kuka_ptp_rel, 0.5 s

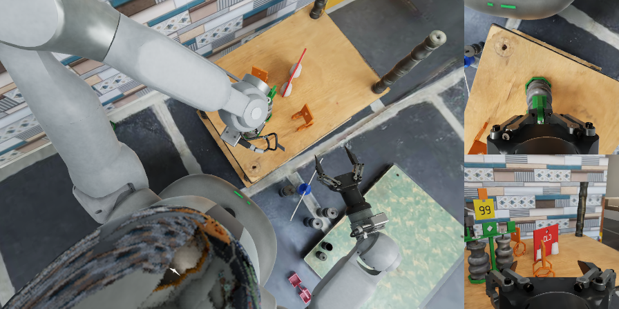R joints -64 63 39 115 19 -26 -58, 458 -101 500, 52 84 -17, 85 -53 -1, 97. L joints 85 67 -61 -129 -17 -7 45, 360 139 510, 25 5 -97, -15 99 1, 8. Camera 128 8 1257, 16 14 -98, 67 -75 0

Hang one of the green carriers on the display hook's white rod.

R: PTP_REL {A1 -0.03, A2 -0.10, A3 -0.07, A4 0.06, A5 0.17, A6 -0.05, A7 0.11}
L: PTP_REL {A1 -1.85, A2 -3.01, A3 2.53, A4 -1.62, A5 3.76, A6 -1.23, A7 -0.89}
L: GRIP(0.0)
